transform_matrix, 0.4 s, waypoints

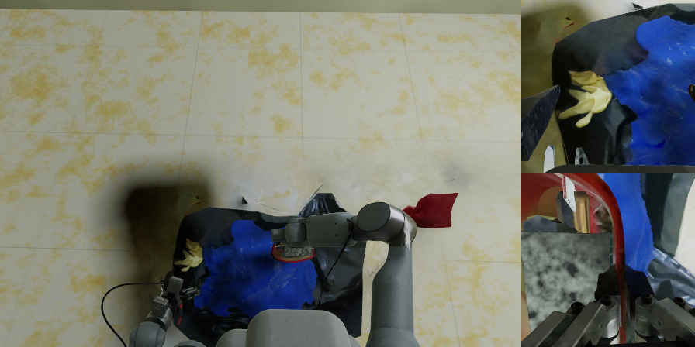R 465 -48 119, 22 2 -98, 97 8 22, 6. L 290 341 223, 77 -20 -61, -26 -96 -2, 101. Camera 65 45 1570, 43 3 -90, 3 -100 -2
right matrix: -0.087 0.972 0.219 0.465 0.996 0.085 0.018 -0.048 -0.001 0.220 -0.976 0.119; gripper: 0.006
left matrix: 0.581 -0.264 0.770 0.290 -0.178 -0.964 -0.196 0.341 0.794 -0.023 -0.608 0.223; gripper: 0.101

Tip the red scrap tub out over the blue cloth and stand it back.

right matrix: -0.333 0.869 0.367 0.418 0.943 0.304 0.135 0.013 0.005 0.391 -0.921 0.133; gripper: 0.000
